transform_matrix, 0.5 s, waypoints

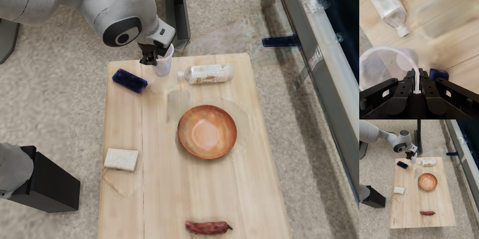R 512 328 143, 6 10 -99, -49 -86 -12, 6. Camera 558 -309 931, 3 45 -89, 100 -8 -1
matrix: 0.869 -0.491 0.064 0.512 -0.495 -0.863 0.100 0.328 0.006 -0.119 -0.993 0.143; gripper: 0.006

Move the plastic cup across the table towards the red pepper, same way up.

matrix: 0.866 -0.497 0.055 0.507 -0.500 -0.860 0.101 0.329 -0.003 -0.115 -0.993 0.161; gripper: 0.000
